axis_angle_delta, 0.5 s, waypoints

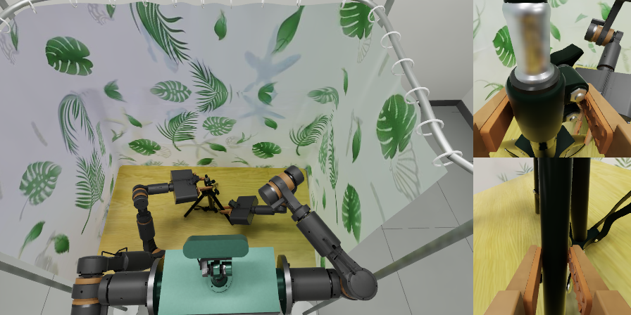R 381 1 101, 22 88 -43, 91 -34 -23, 17. L 429 66 272, 25 -93 -26, -97 -26 0, 38. Camera -158 -48 1303, 57 -1 -82, -2 -100 0

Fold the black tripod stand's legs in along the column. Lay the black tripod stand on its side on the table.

right position: 2.0 2.4 2.2; rotation: 0.21 -0.95 0.23 10.0; gripper: 1.1
left position: -0.1 0.0 0.0; rotation: 0.04 -0.85 -0.52 0.3; gripper: 0.0
